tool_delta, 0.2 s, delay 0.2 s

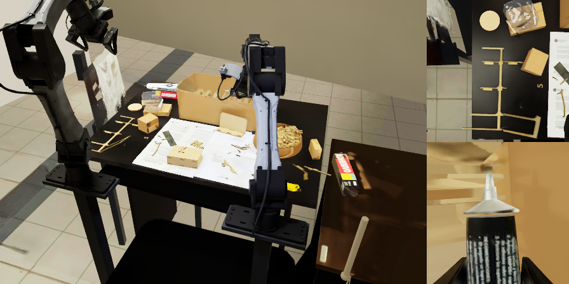R 103 619 1213, -21 85 48, 36 -39 85, 37. L -350 398 1073, 13 90 43, 96 0 -30, 98. Camera 712, 0 57 82, 100 0 0

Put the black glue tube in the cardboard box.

R512497502502506501512 L500500500
